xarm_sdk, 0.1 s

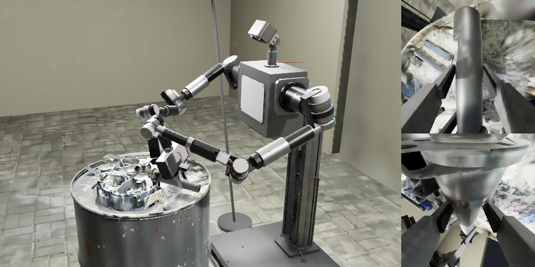R 545 144 55, 1 55 -83, -58 -68 -46, 37. L 488 202 49, -35 -2 -94, 68 68 -27, 36. Camera 953 1677 824, -32 -88 -34, -94 34 0
right.set_servo_cartesian([544.7, 144.0, 55.2, -151.3, 18.0, -30.7])
right.set_gripper_position(388)
left.set_servo_cartesian([488.3, 201.9, 49.3, -163.8, -12.9, 131.0])
left.set_gripper_position(376)

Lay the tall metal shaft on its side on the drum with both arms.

right.set_servo_cartesian([545.6, 143.9, 52.9, -151.4, 18.5, -31.2])
right.set_gripper_position(0)
left.set_servo_cartesian([488.3, 202.6, 47.3, -163.8, -13.4, 130.9])
left.set_gripper_position(0)
